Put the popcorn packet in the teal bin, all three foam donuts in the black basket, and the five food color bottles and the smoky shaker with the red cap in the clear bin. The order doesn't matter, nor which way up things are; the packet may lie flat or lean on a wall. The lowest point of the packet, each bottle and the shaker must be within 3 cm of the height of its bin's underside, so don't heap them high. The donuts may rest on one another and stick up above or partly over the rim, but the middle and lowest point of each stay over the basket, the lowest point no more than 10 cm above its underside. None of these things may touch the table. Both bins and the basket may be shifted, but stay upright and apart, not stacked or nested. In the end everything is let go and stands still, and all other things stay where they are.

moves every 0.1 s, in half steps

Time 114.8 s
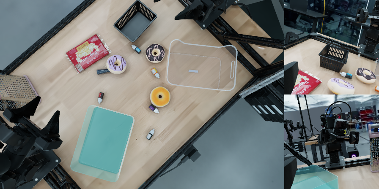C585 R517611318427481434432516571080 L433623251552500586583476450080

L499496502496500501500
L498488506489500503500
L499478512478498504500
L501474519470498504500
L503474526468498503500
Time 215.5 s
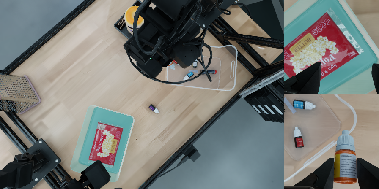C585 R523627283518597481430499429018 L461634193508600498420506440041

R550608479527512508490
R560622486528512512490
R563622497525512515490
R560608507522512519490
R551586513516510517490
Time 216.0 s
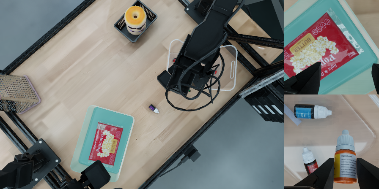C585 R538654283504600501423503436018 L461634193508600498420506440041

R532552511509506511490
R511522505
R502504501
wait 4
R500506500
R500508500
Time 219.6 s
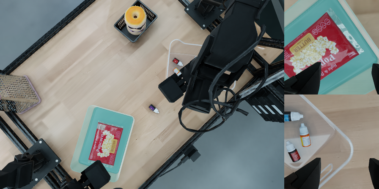C585 R533631271491600498421492439039 L461634193508600498420506440041

hold
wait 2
R494506492502502501500
R480522469503504505500
R464544444505504510500
R449564425508504515500
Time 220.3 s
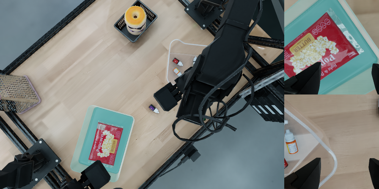C585 R529638264487599502421491440039 L461634193508600498420506440041

R443582417508504517500
R444590419508506517500
R451592432508506517500
R463578448504504514500
R476552468502502507500
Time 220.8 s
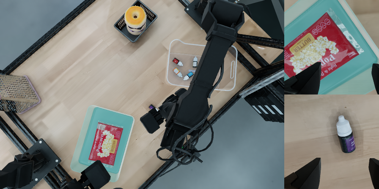C585 R517659248475596508420484442039 L461634193508600498420506440041

R489520487
R497500497
hold
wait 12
R496510501500500500493
R495524503500498500493
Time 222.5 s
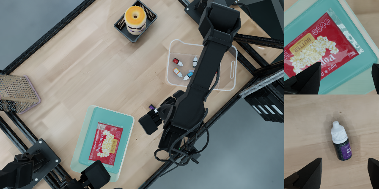C585 R516662247474596509420484442036 L461634193508600498420506440041

R493530504
R493528504500496500500
R493526502
R494526500
R493530502
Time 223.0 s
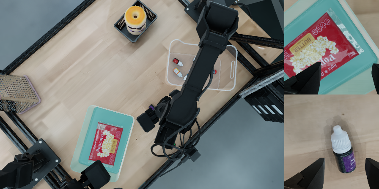C585 R514669248474596508421484441033 L461634193508600498420506440041

R496522501
R498514501
R498508499
R498506499500500500467
R500504500500500500467
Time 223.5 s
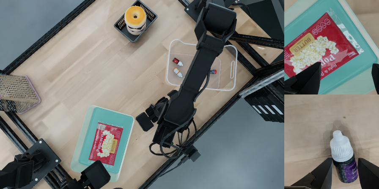C585 R513671248474596508421484441020 L461634193508600498420506440041

R500502500500500500480
R500506500502500501481
R500502500500500500481
R500498500
R502488501
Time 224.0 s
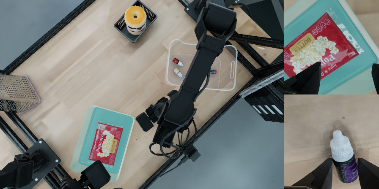C585 R513671248474596508421483441020 L461634193508600498420506440041

R501474498
R500470500
R500468500
R500472500
R500470500
